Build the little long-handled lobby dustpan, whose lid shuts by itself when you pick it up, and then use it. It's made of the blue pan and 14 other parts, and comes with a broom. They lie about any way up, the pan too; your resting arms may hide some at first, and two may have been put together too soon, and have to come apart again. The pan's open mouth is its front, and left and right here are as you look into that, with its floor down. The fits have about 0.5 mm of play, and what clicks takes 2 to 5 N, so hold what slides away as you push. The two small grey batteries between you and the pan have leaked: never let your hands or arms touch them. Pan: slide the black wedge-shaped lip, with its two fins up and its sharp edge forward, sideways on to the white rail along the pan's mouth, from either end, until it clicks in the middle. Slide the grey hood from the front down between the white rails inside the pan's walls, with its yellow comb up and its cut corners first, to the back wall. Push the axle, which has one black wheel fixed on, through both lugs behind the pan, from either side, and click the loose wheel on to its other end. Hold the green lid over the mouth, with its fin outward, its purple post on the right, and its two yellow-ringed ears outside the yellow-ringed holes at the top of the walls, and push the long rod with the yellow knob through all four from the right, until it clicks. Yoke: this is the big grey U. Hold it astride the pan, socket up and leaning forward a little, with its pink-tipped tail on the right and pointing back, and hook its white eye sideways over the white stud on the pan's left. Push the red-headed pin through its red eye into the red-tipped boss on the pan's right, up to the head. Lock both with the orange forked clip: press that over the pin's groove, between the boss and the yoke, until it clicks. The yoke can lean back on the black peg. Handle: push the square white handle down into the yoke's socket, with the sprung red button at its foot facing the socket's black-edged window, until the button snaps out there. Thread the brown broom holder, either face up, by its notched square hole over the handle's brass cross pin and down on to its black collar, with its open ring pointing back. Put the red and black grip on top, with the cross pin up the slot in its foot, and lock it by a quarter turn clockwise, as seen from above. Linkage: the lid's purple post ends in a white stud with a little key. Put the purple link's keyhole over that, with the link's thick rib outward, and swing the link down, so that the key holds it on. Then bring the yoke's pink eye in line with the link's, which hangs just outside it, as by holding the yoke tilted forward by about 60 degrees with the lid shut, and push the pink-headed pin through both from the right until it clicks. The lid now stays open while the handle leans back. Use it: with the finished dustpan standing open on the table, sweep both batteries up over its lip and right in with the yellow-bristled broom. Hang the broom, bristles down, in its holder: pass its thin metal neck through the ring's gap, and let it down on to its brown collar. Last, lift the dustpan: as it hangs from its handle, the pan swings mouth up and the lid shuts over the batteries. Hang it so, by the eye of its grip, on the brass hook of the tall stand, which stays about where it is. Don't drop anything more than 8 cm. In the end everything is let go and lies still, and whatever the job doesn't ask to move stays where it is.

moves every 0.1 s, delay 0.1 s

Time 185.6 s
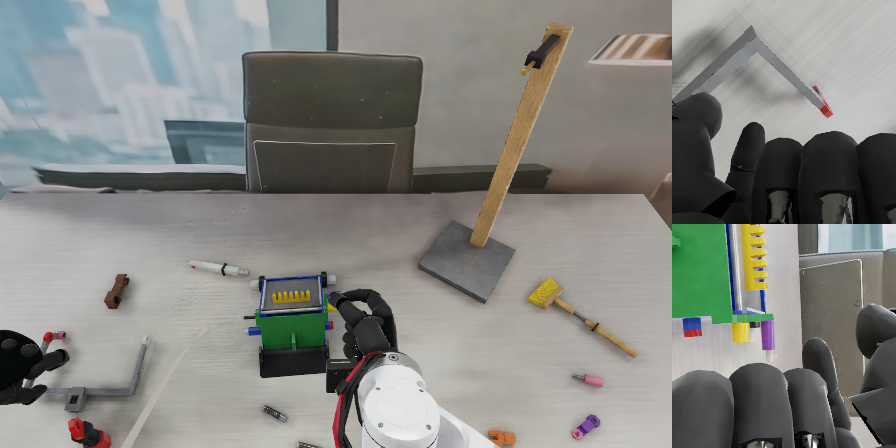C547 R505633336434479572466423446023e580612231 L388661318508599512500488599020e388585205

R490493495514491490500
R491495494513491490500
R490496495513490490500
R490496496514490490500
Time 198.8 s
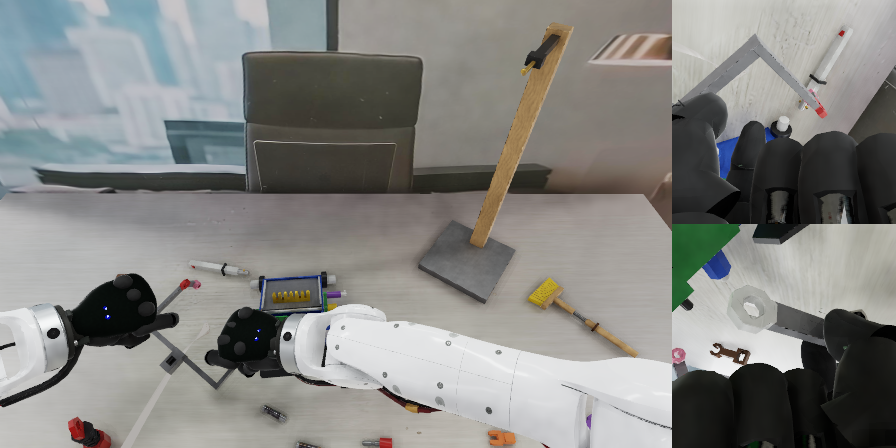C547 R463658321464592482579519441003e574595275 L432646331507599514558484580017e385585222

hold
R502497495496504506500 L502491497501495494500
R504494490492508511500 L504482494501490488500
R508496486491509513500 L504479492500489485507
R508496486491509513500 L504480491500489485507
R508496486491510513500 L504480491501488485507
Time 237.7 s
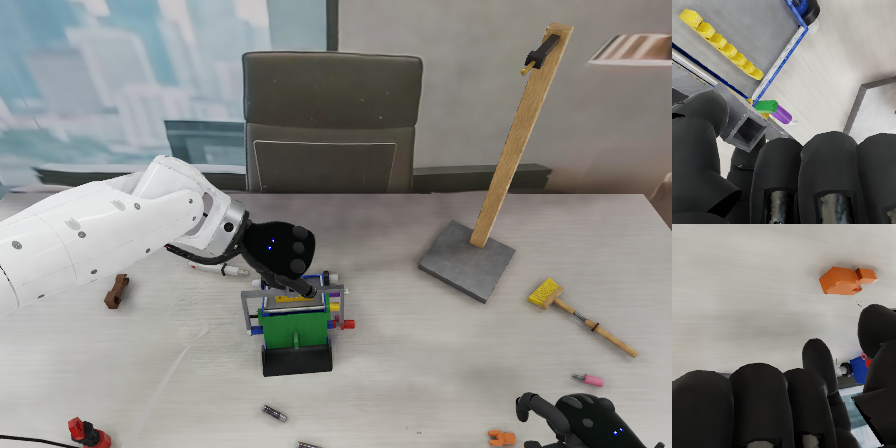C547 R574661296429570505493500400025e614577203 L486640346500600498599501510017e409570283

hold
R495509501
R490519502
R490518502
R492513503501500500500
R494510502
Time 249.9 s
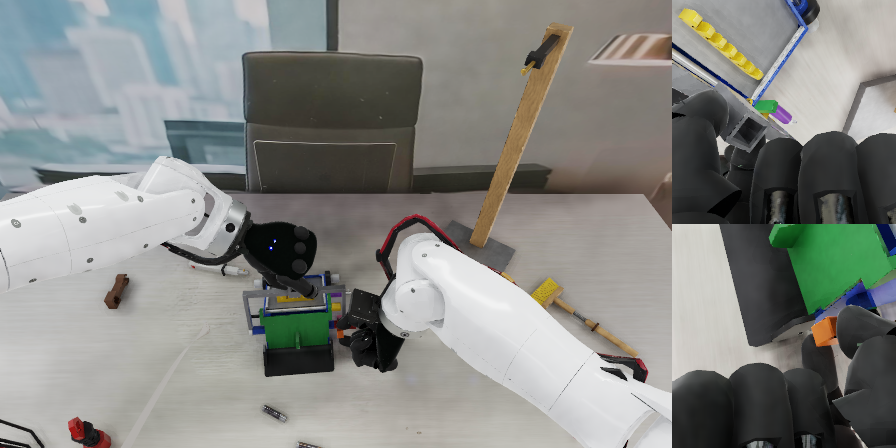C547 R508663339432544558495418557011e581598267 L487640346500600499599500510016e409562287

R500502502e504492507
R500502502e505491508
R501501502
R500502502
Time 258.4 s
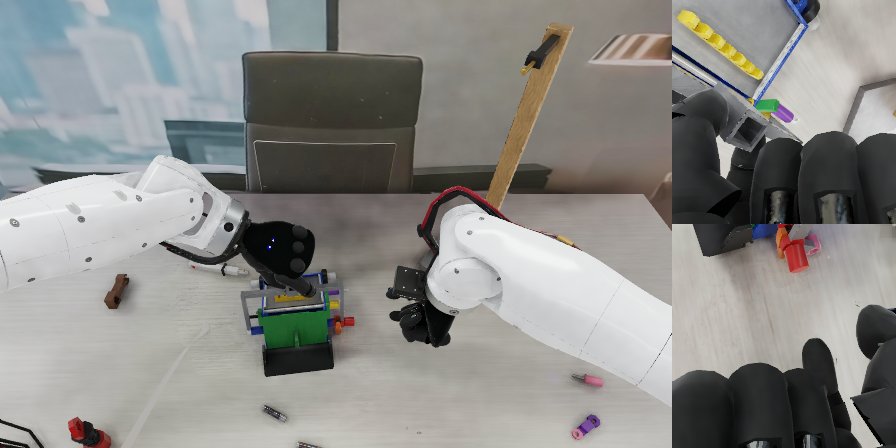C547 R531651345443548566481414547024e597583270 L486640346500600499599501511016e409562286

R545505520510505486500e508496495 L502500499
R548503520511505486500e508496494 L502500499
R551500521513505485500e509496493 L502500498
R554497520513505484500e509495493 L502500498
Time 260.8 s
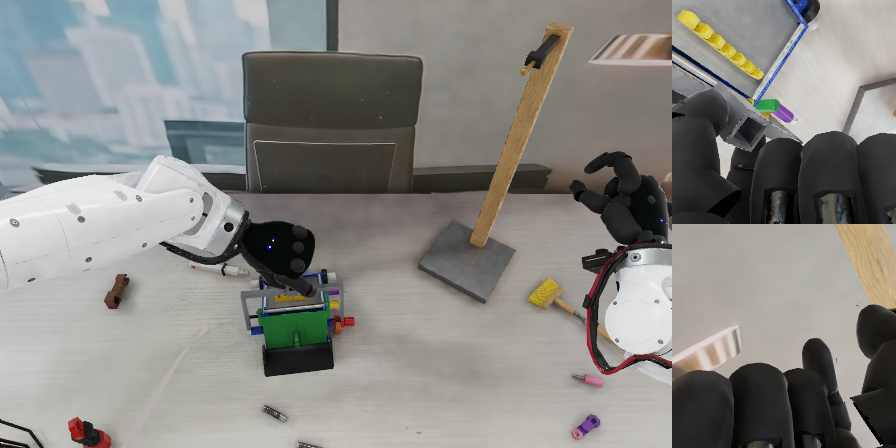C547 R599601368434508575431532436024e618567250 L486640346500600499599501511016e409562286

R486513475499482480500e506491489 L502500499
R487519472497483481500e506491489 L502500499
R489522470496483482500e505491489 L502500499
R492526468495483482500e505491489 L502500498
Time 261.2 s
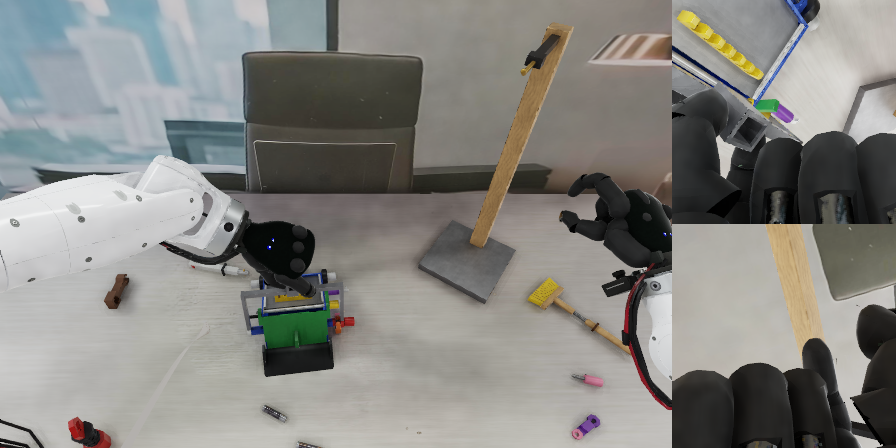C547 R592607358421529554463548420024e620563246 L486640346500600499599501511016e409562286

R495528466494484482500e505491489 L502500498
R498531464492485483500e504491489 L502500499
R501532462491485484500e504492490 L502500499
R505533461491486485500e503492491 L502500499
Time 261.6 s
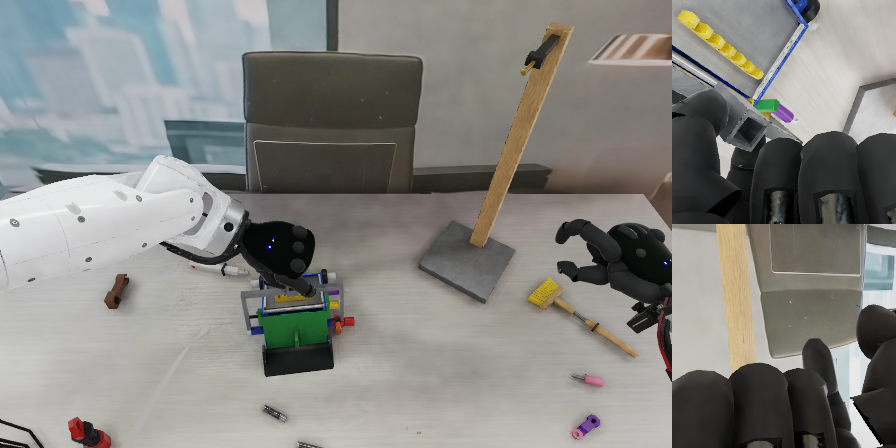C547 R589619343422554531497546411024e622560242 L486640346500600499599501511016e409562286

R508532461491487485500e503493491 L502500499
R510530462491488486500e503493491 L502500499
R512528463490489487500e502493492 L502500498
R513527462490490488500e502493492 L502500498
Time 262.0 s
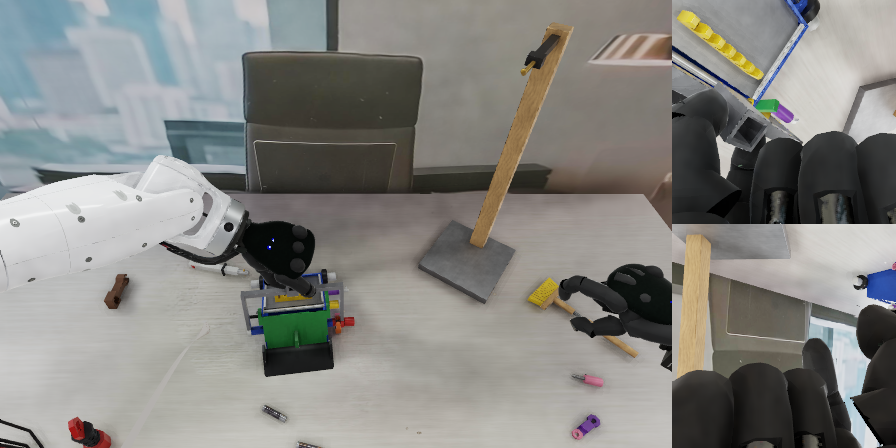C547 R591632327432573508523532408024e623557238 L486640346500600499599501511016e409562286

R514524464491491489500e502494493 L502500499
R515521467491492490500e502495494 L502500499
R514519470492493491500e501495494 L502500499
R514516473493494492500e501496495 L502500499
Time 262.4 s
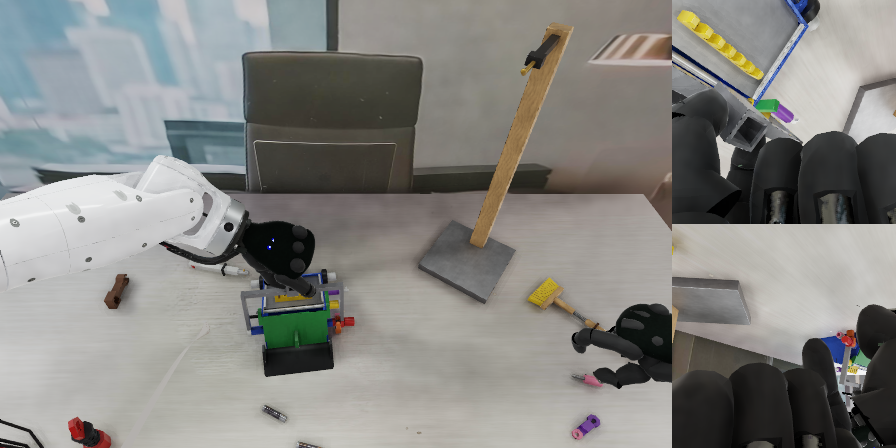C547 R597642313444582489540515409024e624555236 L486640346500600499599501511016e409562286

R513514475493495493500e501496495 L502500499
R511511478494496494500e501496496 L502500498
R509509482495497496500e501497497 L502500498
R506505488497497497500e500498498 L502500499
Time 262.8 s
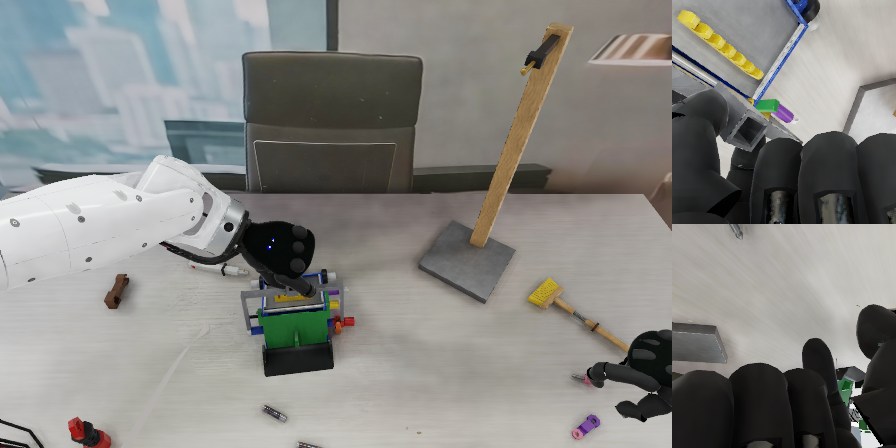C547 R602647303454586478547503412024e625553234 L486640346500600499599501511016e409562286

R503503494e500499499 L502500499
R501501498e500500499 L502500499
L502500499
L502500499
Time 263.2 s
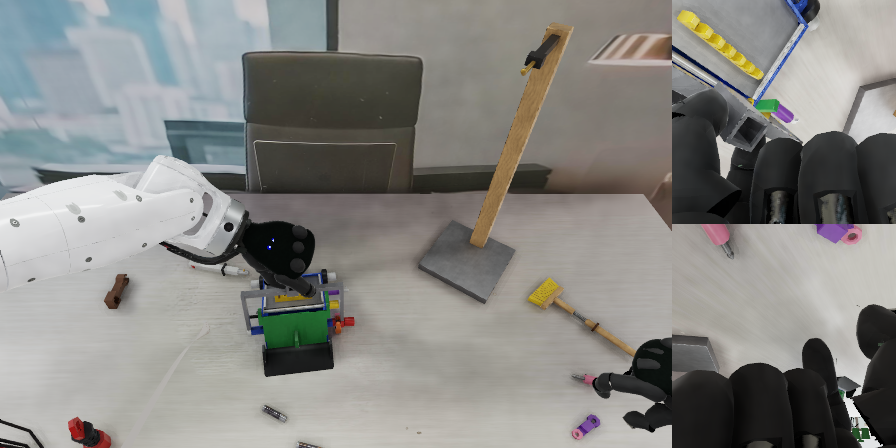C547 R603648301456586476549500413024e625553234 L486640346500600499599501511016e409562286

L502500498
L502500498
L502500499
L502500499
L502500499
L502500499
L502500499
L502500498
L502500498
L502500499
L502500499
R500510500 L502500499
R500518501 L502500499
R499520500 L502500499
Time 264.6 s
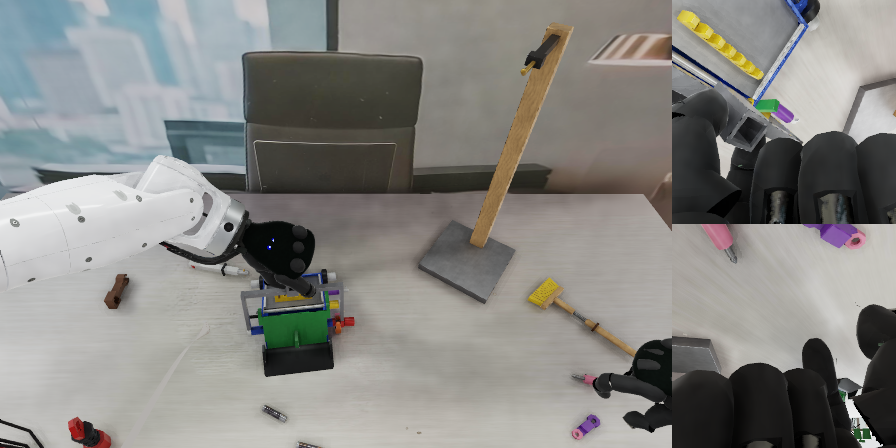C547 R604650301456587476549501413024e624554235 L486640346500600499599501511016e409562286

R498513499 L502500498
R499511499 L502500498
R499511499 L502500499
R499511499 L502500499
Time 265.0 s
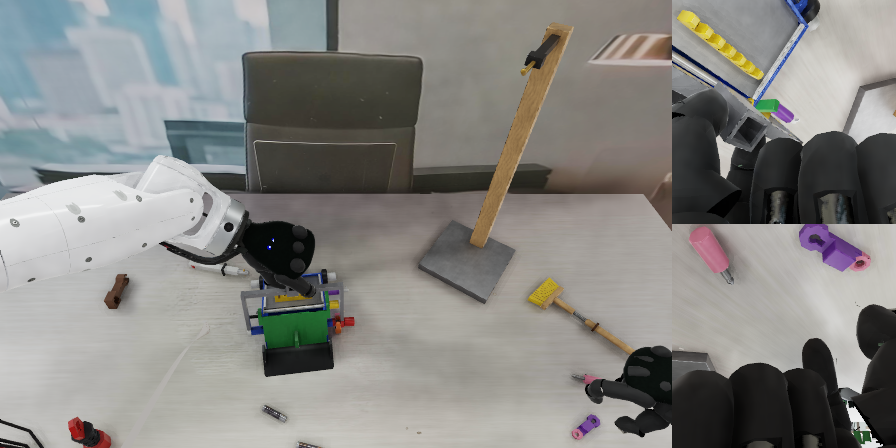C547 R604655301456587476549501413024e623558237 L486640346500600499599501511016e409562286

R499509499 L502500499
R499509500 L502500499
R499509499 L502500499
R499509499 L502500498
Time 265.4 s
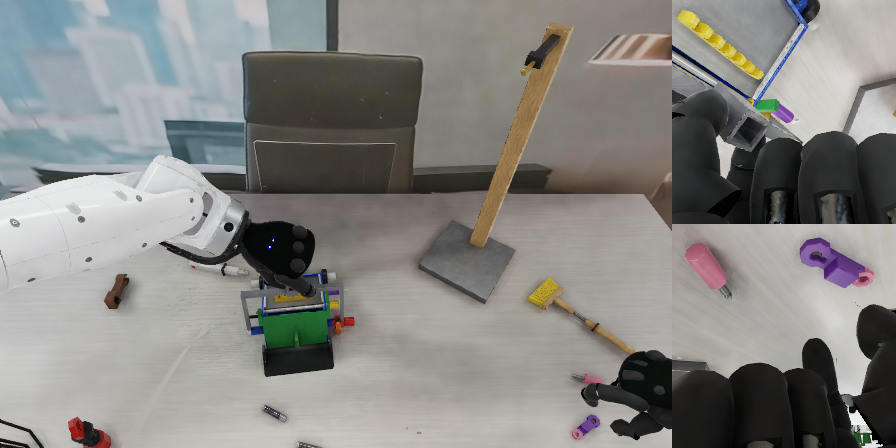C547 R604659301456587476549500413024e623560239 L486640346500600499599501511016e409562286

R499507499 L502500498
R499504499 L502500499
L502500499
L502500499
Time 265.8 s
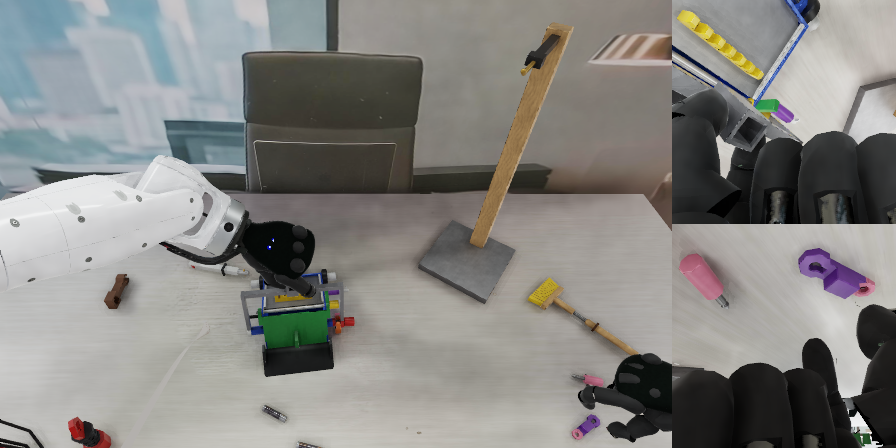C547 R604661301456586476549500413024e622562240 L486640346500600499599501511016e409562286

L502500499
L502500499
L502500498
L502500498
L502500499
L502500499
L502500499
L502500499
L502500499
L502500498
R497510499 L502500498
R494520497500499500500 L502500499
R492520496 L502500499
R494516497 L502500499
R496512498 L502500499
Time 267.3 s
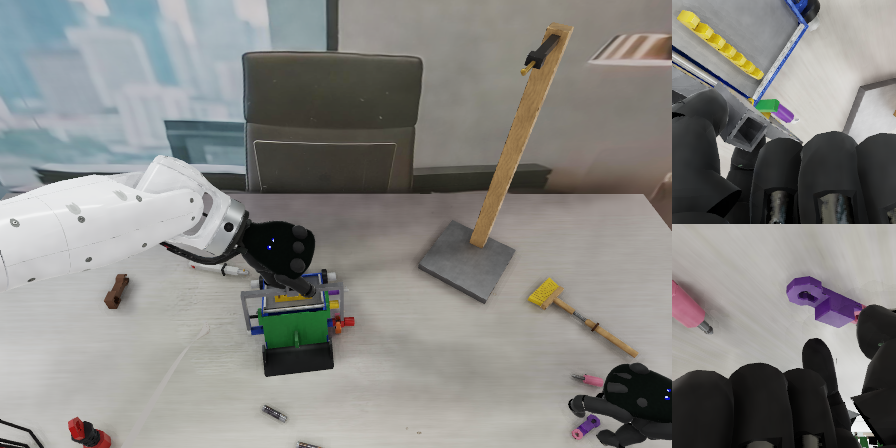C547 R602667300456587475550500413024e621566242 L486640346500600499599501511016e409562286

R497511498 L502500499
R498506499499500500474 L502500498
R499502500499500500474 L502500498
R500500501500500500494 L502500499
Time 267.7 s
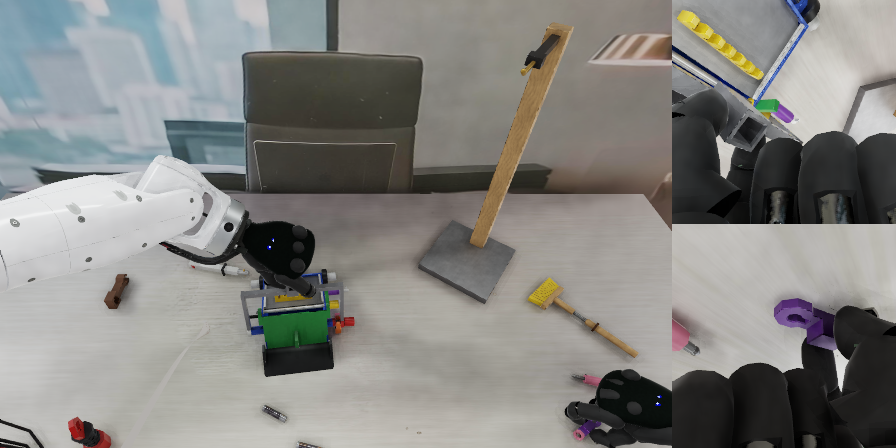C547 R601670299456586475550500413010e620568244 L486640346500600499599501511016e409562287

R500500500500500500494 L502500499
R500500500500500500494 L502500499
R500489500 L502500499
R500478500 L502500499
R502470502 L502500499
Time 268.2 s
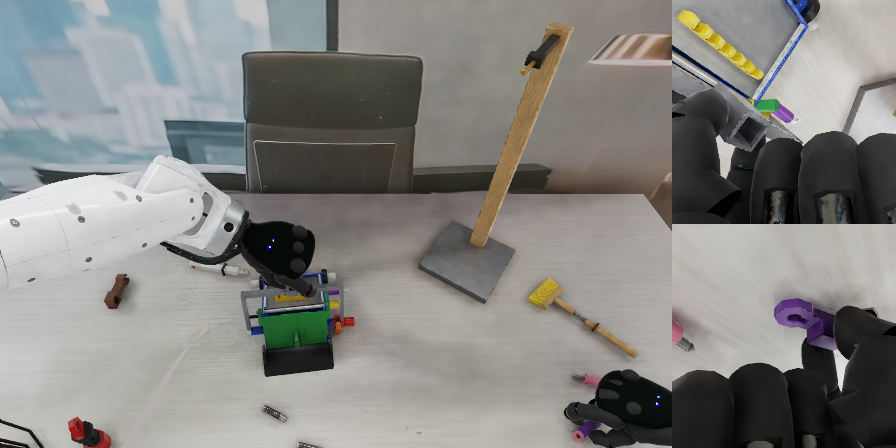C547 R600668299456586474550499414010e620567243 L486640346500600499599501511016e409562286

R503469503 L502500498
R502480502 L502500498
R502491502 L502500499
R501498501 L502500499
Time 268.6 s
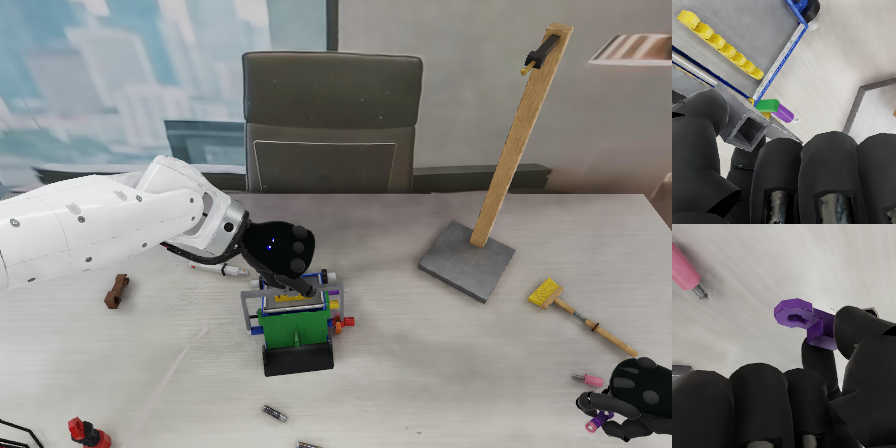C547 R601660299456586474550499413010e623560239 L486640346500600499599501511016e409562286

R500499501 L502500499
L502500499
R501499501 L502500499
L502500499
L502500498
L502500498
L502500499
L502500499
L502500499
L502500499
R488496509496504505494 L502500499
R476492517492507510494 L502500499
R477493514494504508494 L502500498
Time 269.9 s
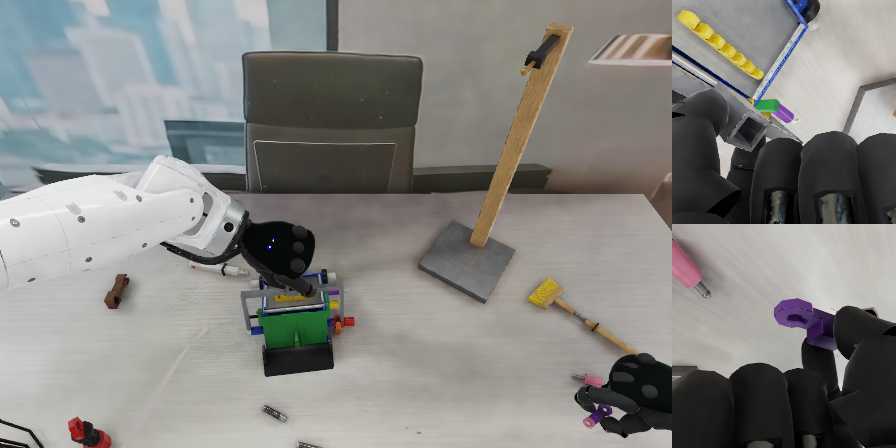C547 R599658301451583473546498411010e623560239 L486640346500600499599501511016e409562287

R477494514494504509494 L502500498
R473492517491507511494 L502500499
R478494514494505508494 L502500499
R477493513494504508494 L502500499
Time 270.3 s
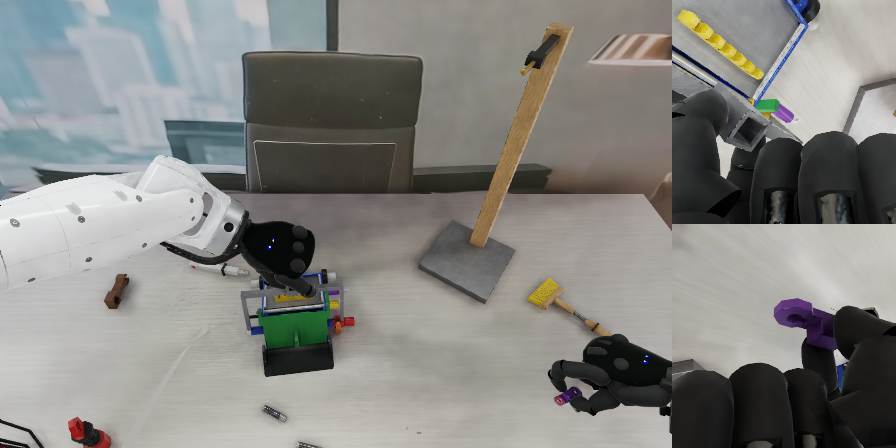C547 R589655308438573470538494408010e622562242 L486640346500600499599501511016e409562286

R473493517491507511494 L502500499
R476494513494504509494 L502500499
R476494512494504508494 L502500499
R473492517491507511494 L502500498
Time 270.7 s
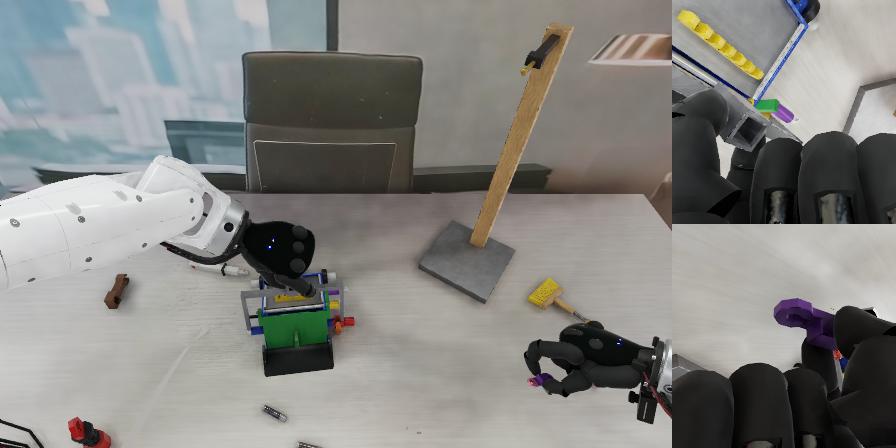C547 R581652313427561469531489406010e621564244 L486640346500600499599501511016e409562287

R477494512494504508494 L502500498
R476495512494504508494 L502500499
R473493516491507511494 L502500499
R477495511494504508494 L502500499
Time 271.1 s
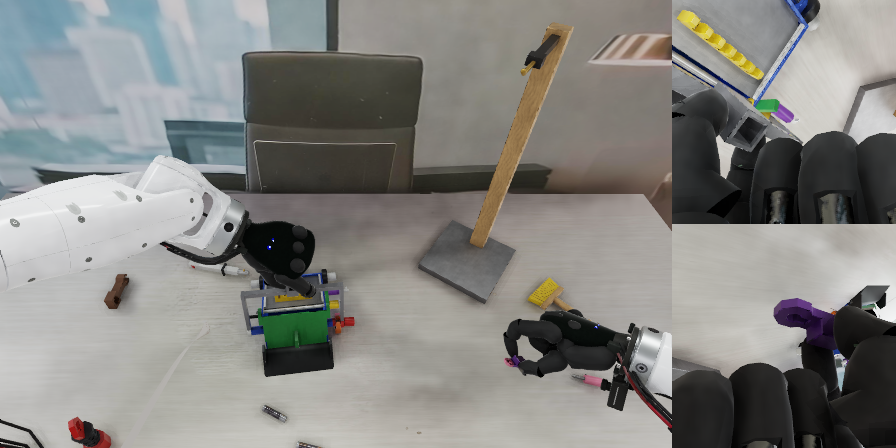C547 R572649320416547471523482404010e619566247 L486640346500600499599501511016e409562286

R476497511494504508494 L502500499
R473496516490507511494 L502500499
R477497511493504508494 L502500499
R476498511494504508494 L502500498
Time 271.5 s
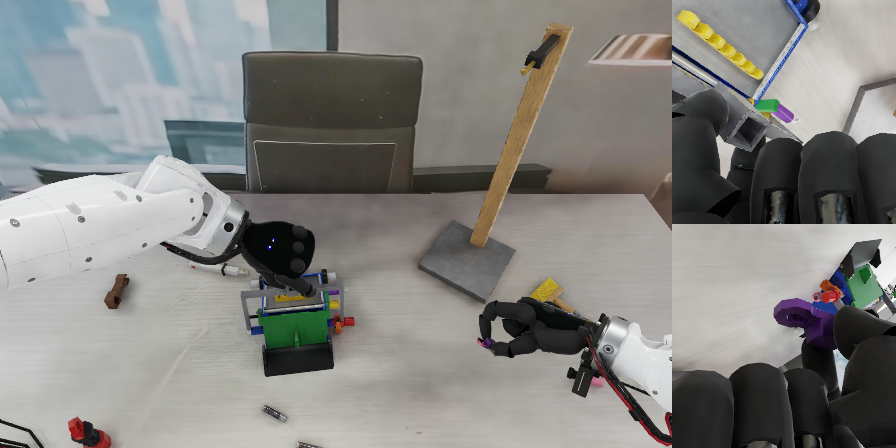C547 R563646326409532474518474405010e617568251 L486640346500600499599501511016e409562287

R472498516491507511494 L502500498
R476499511493503508494 L502500499
R475499511493503508494 L502500499
R473499516491507511494 L502500499
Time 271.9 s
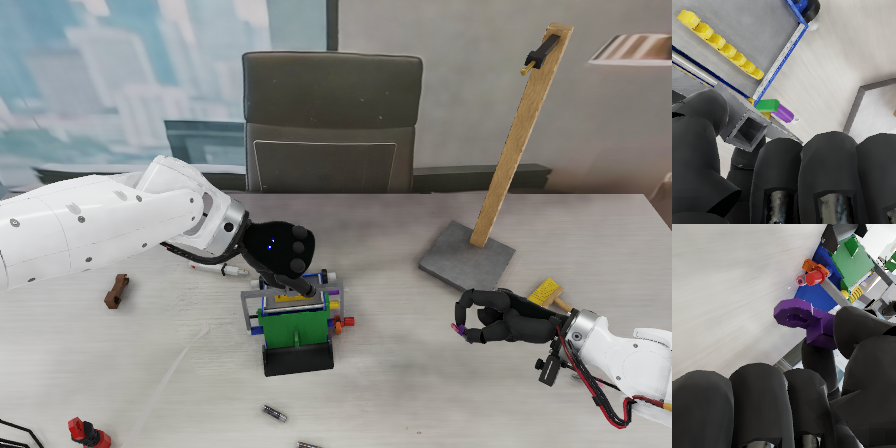C547 R554645332404518479514467407010e615571254 L486640346500600499599501511016e409562286

R477501510494504508494 L502500499
R476502510493504508494 L502500499
R473502516490508510494 L502500499
R476502510494504508494 L502500498
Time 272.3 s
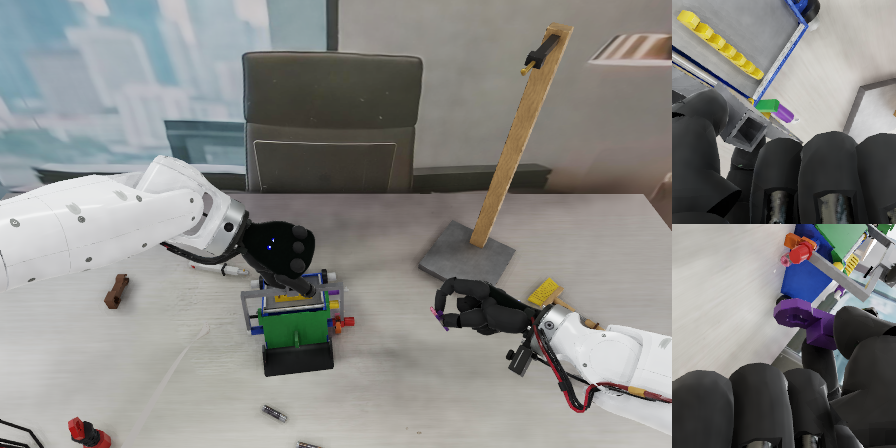C547 R545645338401503488509458410010e611575258 L486640346500600499599501511016e409562287

R474502509494503509494 L502500498
R472503516490507511494 L502500499
R476502510493504508494 L502500499
R475502510493504508494 L502500499
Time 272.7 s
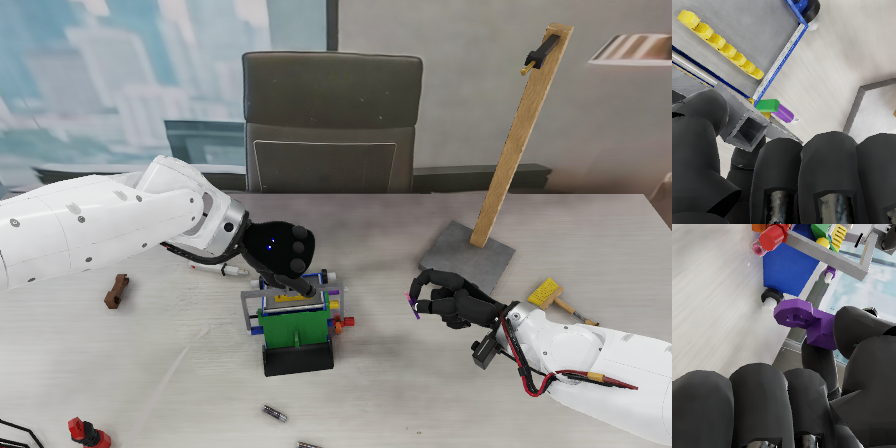C547 R536645344401489497508450414010e606579262 L486640346500600499599501511016e409562287

R473503516491508511494 L502500499
R475501510494504508494 L502500499
R476502508494503508494 L502500499
R479502513492506509494 L502500499
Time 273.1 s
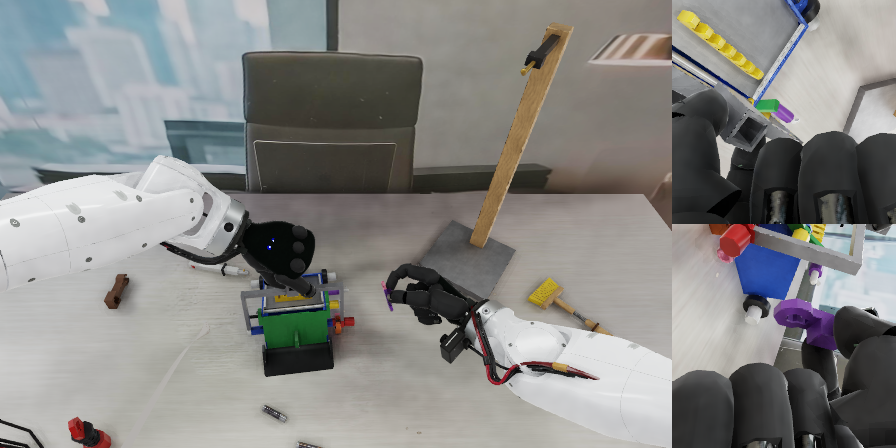C547 R527645349403477507508442419010e601584264 L486640346500600499599501511016e409562287

R476502511493505508494 L502500498
R484502504496502505494 L502500498
R488502504497502504494 L502500499
R488502505496502504494 L502500499
